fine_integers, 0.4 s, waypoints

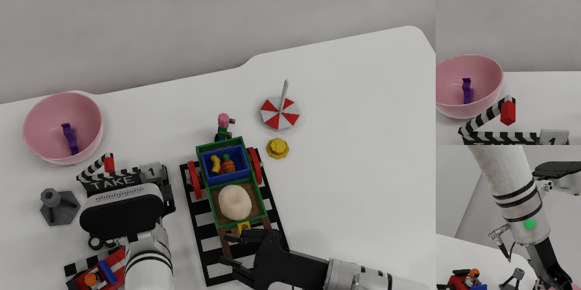R 267 8 155, 53 84 -11, 78 -43 45, 28. L 405 117 117, 78 -2 -63, -2 -100 1, 46. Camera 111 68 804, 45 -11 -89, -25 -97 0
26717,752,15477,-15576,-14168,-18168,2758,40513,11665,11689,28182,-307,13529,4576

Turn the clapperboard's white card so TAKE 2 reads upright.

26723,769,15493,-15567,-14192,-18174,2752,40497,10585,11597,28272,-492,13413,4676
